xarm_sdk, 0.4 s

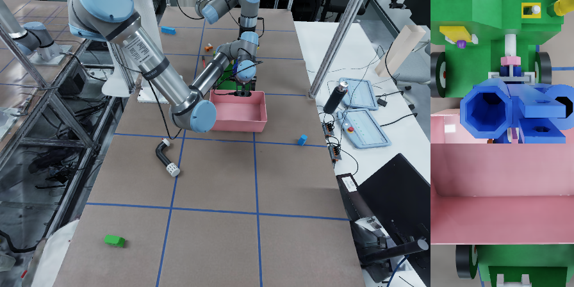R 513 -139 205, 2 68 -73, -100 2 0, 49. L 513 -101 325, 0 1 -100, 100 -2 0, 14. Camera 420 -1132 1012, -3 57 -82, 100 5 0
right.set_servo_cartesian([512.5, -138.7, 204.8, 180.0, 42.8, -91.4])
right.set_gripper_position(473)
left.set_servo_cartesian([512.7, -101.3, 325.0, 180.0, -0.6, 89.0])
left.set_gripper_position(139)

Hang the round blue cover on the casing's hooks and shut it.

right.set_servo_cartesian([512.6, -138.7, 204.8, 180.0, 42.9, -91.4])
right.set_gripper_position(82)
left.set_servo_cartesian([512.9, -99.3, 318.2, 179.9, -0.7, 89.1])
left.set_gripper_position(2)
